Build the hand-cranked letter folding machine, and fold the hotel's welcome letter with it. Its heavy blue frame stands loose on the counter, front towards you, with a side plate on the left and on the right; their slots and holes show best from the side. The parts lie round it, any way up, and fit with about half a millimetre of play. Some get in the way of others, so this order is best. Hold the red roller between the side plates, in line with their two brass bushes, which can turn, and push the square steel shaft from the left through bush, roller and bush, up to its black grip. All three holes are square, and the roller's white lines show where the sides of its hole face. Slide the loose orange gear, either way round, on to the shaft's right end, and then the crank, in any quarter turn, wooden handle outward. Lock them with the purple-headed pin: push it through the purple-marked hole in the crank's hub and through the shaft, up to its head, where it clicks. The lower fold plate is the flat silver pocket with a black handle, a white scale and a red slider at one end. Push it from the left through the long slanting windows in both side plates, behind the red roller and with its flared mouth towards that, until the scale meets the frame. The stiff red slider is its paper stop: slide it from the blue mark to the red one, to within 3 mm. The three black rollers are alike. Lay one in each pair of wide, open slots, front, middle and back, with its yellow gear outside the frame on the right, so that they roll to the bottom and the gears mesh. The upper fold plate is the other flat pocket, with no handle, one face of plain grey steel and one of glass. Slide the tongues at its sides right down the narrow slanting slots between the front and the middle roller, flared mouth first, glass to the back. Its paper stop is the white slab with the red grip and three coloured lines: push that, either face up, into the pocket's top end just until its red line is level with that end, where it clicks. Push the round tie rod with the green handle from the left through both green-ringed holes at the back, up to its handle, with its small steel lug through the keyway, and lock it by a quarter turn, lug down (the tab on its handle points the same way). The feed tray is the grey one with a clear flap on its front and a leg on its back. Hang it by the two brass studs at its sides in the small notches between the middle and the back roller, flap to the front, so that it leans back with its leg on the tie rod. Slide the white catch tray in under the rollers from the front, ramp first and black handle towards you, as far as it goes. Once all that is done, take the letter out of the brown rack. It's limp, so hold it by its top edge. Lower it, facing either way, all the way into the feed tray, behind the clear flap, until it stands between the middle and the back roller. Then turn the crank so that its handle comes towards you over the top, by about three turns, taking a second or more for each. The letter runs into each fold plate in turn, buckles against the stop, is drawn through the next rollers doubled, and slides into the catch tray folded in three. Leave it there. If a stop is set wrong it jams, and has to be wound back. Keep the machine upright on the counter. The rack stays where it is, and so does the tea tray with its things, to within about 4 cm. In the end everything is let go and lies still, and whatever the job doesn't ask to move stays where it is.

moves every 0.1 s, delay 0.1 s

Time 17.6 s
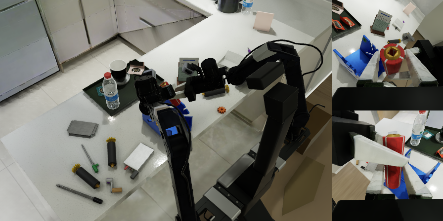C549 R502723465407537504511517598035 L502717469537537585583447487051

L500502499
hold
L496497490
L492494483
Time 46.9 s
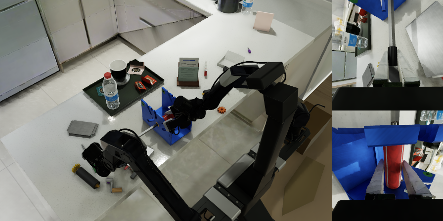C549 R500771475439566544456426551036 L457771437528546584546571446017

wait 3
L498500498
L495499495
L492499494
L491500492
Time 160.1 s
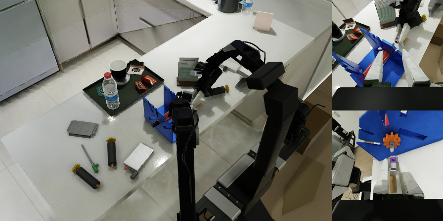C549 R528772497437531429445547569019 L517745469516541590597512477037

L467493493496507506500
L468494490495511508500
L469495492496506506500
L468493493496507505500
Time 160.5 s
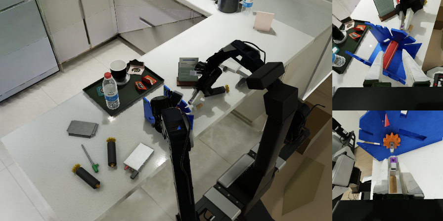C549 R528771497437530429444547569019 L506744465523550584591520464037

L468495490495512507500
L468495493496506506500
L468496493496506506500
L468499490494512508500
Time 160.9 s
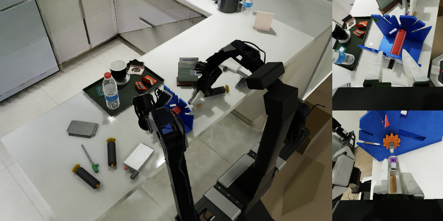C549 R528771497437530429444546569019 L495742461528557577583526451037

L471500493495507505500
L477513496495506504500
L485524496495511506500
L487526496494508504500
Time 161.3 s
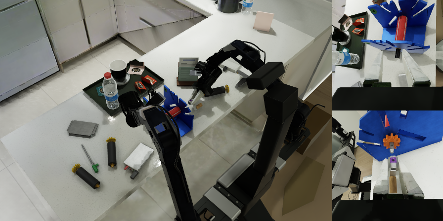C549 R528771497437530429444546569019 L487744458532565569571531437037

L491523498496504502500
L496519500498503503500
L497517500498503502500
L498516500498503502500
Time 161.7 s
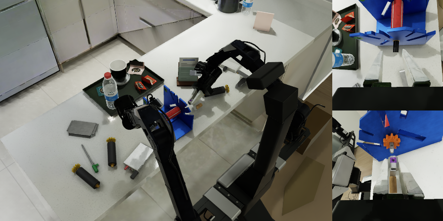C549 R528771497437530429444546569019 L484753458534570563565530431037

L499514500
L499510500499501501500
L498510499499502501500
L499510499
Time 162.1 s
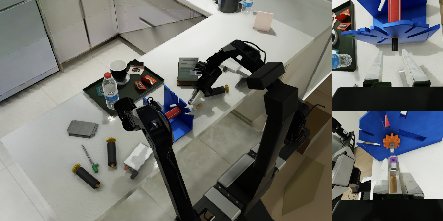C549 R528771497437530429444546569019 L484757458535571561563531428037

L499510500499501501500
L499509500499502501500
L499507499
L499504499
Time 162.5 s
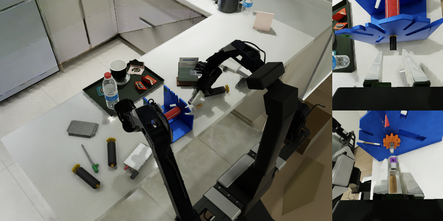C549 R528771497437530429444546569019 L484761457535572559561530427037

hold
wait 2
L503511507
L507518512
L510522513
